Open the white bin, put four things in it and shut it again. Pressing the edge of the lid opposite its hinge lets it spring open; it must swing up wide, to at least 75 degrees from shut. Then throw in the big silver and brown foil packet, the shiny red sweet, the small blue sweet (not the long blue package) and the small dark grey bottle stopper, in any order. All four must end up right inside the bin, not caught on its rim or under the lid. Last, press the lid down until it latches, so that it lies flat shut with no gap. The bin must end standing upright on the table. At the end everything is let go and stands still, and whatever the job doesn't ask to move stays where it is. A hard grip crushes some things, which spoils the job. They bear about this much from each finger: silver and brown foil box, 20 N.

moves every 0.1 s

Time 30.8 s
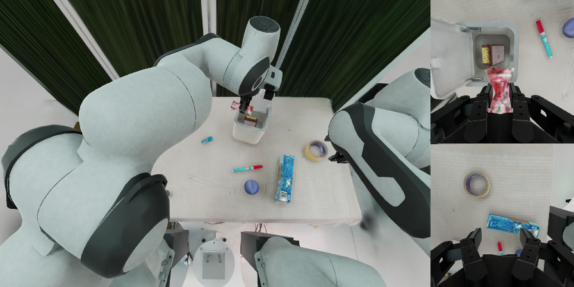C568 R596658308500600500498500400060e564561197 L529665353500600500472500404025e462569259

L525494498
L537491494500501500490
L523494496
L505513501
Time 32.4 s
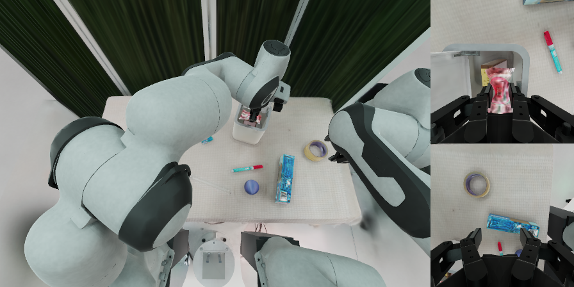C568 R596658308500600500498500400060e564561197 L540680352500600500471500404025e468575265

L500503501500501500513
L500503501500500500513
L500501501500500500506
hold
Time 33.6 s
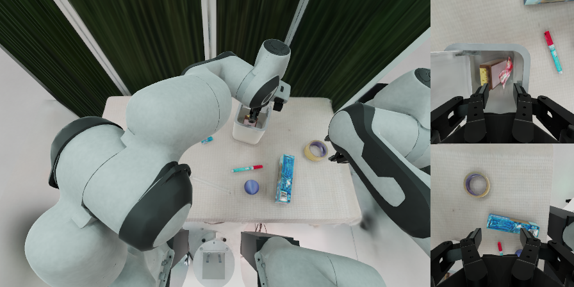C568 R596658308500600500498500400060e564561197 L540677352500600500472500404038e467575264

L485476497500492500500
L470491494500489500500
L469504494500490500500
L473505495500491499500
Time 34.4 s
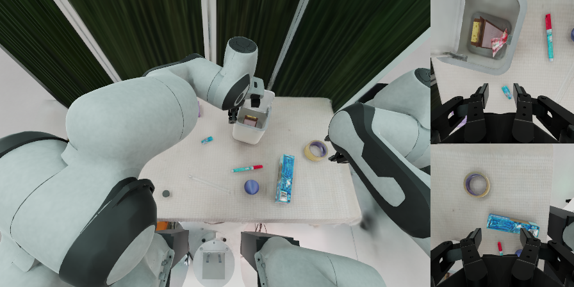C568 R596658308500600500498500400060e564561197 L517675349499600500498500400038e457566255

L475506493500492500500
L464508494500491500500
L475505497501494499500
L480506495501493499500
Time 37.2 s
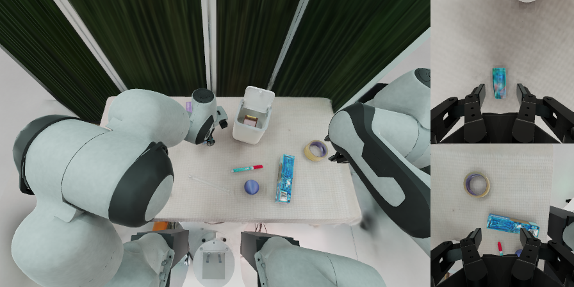C568 R596658308500600500498500400060e564561197 L491718344499600499544500410048e460574268

hold
L502507503
L504514505
L504513504501500500460
L502506502501500500460
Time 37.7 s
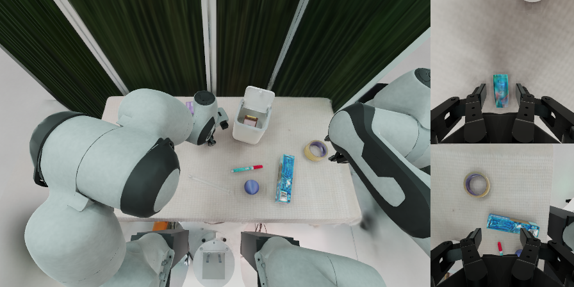C568 R596658308500600500498500400060e564561197 L492723345500600500543500410040e461577271

L500499500500500500460
L499499499500500500465
L499500500500500500475
L499500499500500500485
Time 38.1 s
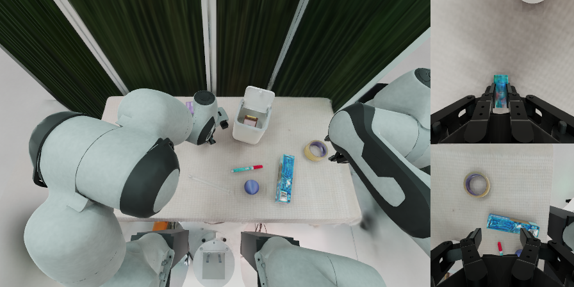C568 R596658308500600500498500400060e564561197 L492722345500600500543500410015e461576270

L499500499500500500485
L499500499500500500485
L499489499
L500479499
L500464500
L499458500
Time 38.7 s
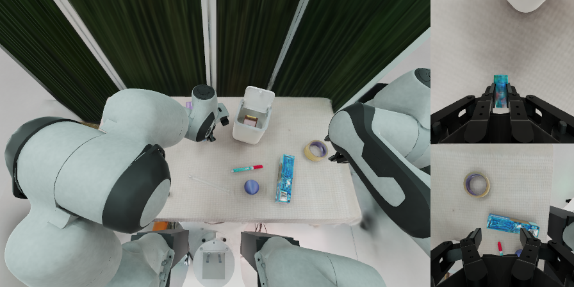C568 R596658308500600500498500400060e564561197 L492712345500600500543500410015e458572265

L499466500
L499475499
L499491500
L499497500
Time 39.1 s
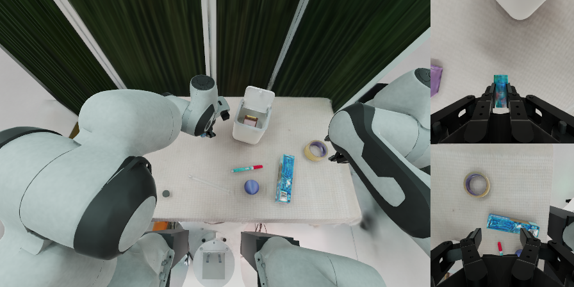C568 R596658308500600500498500400060e564561197 L492703345500600500543500410015e456568260

hold
hold
hold
hold
hold
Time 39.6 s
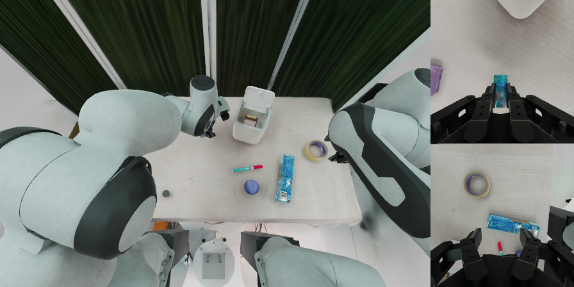C568 R596658308500600500498500400060e564561197 L492704345500600500543500410015e455568259

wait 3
L500487501500503500490
L500474501501507500490
L502454500503511500490
L503447498503514500490
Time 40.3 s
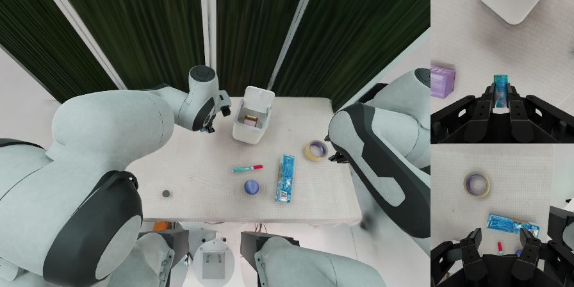C568 R596658308500600500498500400060e564561197 L493690346500600503531503405015e453565253

L515449499503516500490
L524454502503517501490
L532471504503516501490
L532483504503514500490
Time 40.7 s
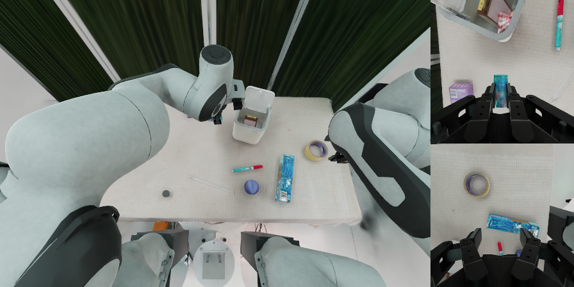C568 R596658308500600500498500400060e564561197 L504673347501600509507509401015e451562246

L524493504502511500490
L526496506502509500490
L531497506502509500490
L537499506502510500490
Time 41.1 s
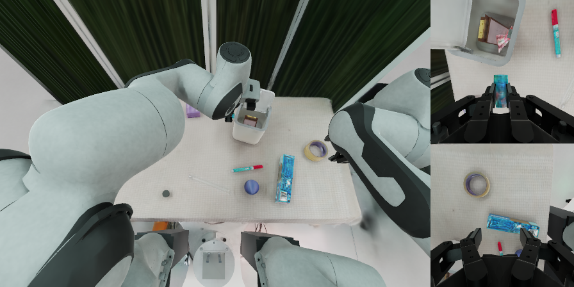C568 R596658308500600500498500400060e564561197 L514670348502599512494512401015e453563248

L523501504501506500490
L522500505501506500490
L526500505502508500490
L539500506502509500490
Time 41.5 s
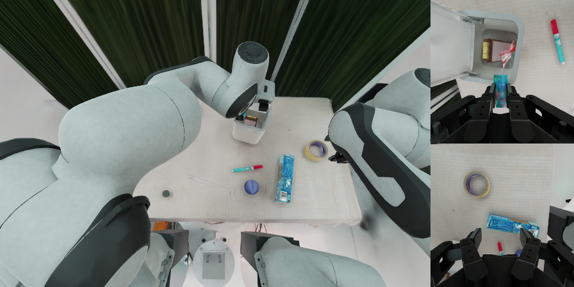C568 R596658308500600500498500400060e564561197 L528670350504599514481515403015e458565252

L525502504501506500490
L517505505501505500490
L516507504501506500490
L523509503501506500490
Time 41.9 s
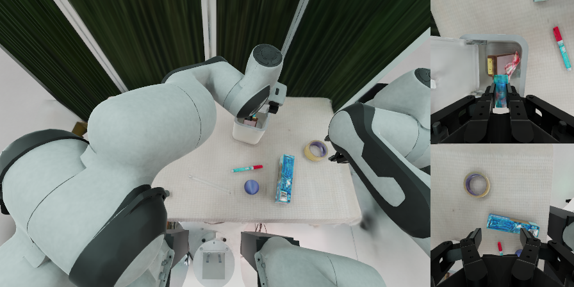C568 R596658308500600500498500400060e564561197 L537672352505599516473516405015e462568256

L518508503501504500490
L506507503
L500509501
L500511501
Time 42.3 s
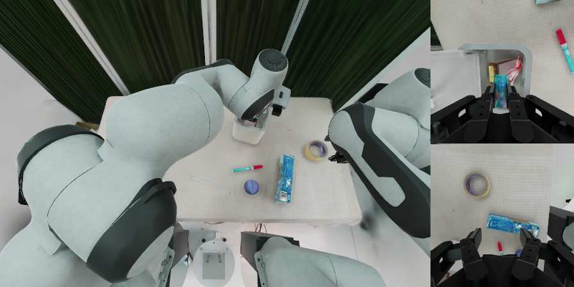C568 R596658308500600500498500400060e564561197 L539676352505599516471517406015e464570258

L501510501
L501508501
L501507500
L500506500
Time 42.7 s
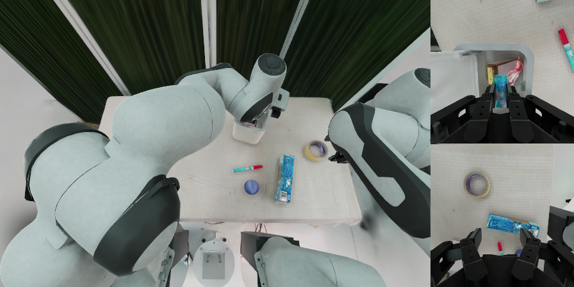C568 R596658308500600500498500400060e564561197 L540679353505599516471517406015e465571259

L500505500500500500514
L500505501500500500513
L501504501500500500513
L501502501500500500505
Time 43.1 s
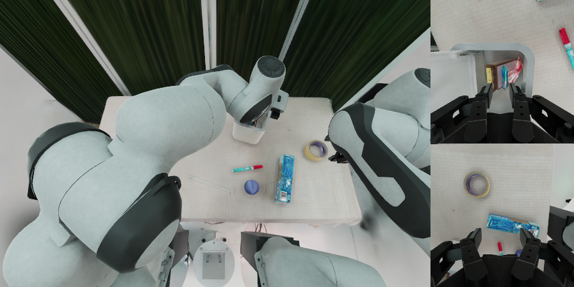C568 R596658308500600500498500400060e564561197 L540680353505599516471517406028e465571260

hold
hold
hold
hold
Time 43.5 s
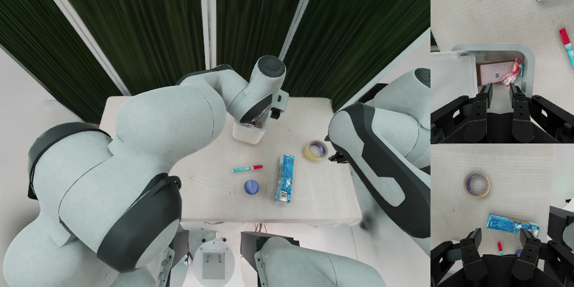C568 R596658308500600500498500400060e564561197 L540680353505599516471517406027e465571260

hold
hold
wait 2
L500486500499502500500
L500473500498504499500
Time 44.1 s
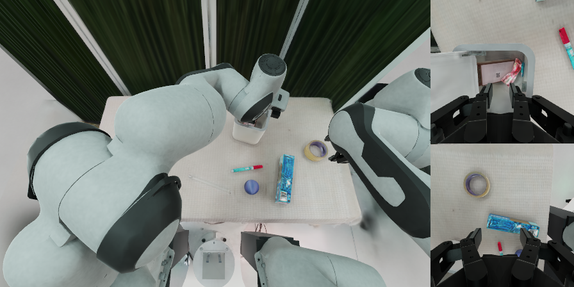C568 R596658308500600500498500400060e564561197 L540677353505599516469517406027e464571259

L490477486496509499500
L480492473495513499500
L483505475496509498500
L485505479497508497500
